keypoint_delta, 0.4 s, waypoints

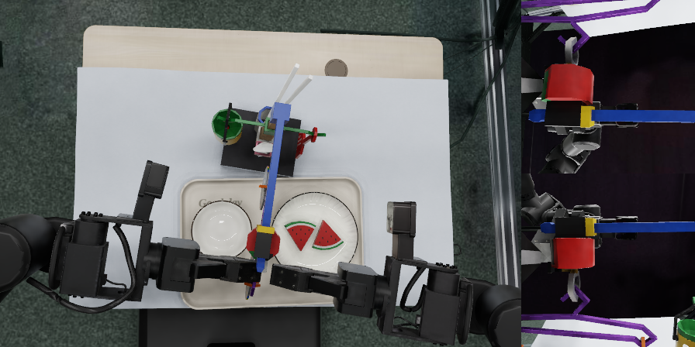R 75 569 -108, -97 18 15, 18 98 0, 0. L 31 569 -100, 97 18 -14, 17 -98 -6, 0. Camera 867, 8 100 6, 100 -8 0

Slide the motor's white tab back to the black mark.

R532494495493461501507540500 L468494505506461498492540502
